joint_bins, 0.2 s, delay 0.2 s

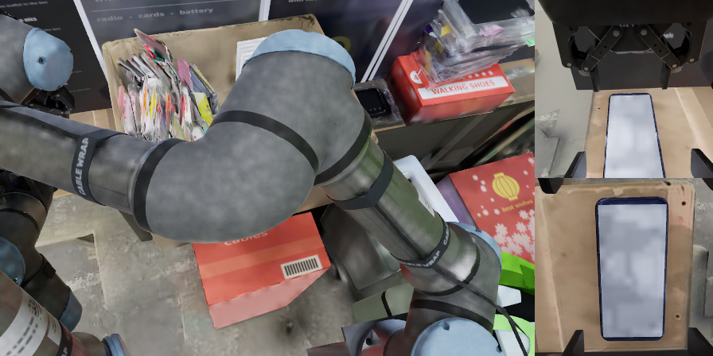R joints -34 -143 -53 -73 87 -127, 582 295 54, 6 0 -100, -5 100 0, 87. L joints -66 -119 -158 59 73 13, 472 286 73, 81 5 -58, 5 -100 -1, 88. Camera 74 -1 751, 40 -18 -90, -20 -97 10

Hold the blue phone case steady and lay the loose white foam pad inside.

done
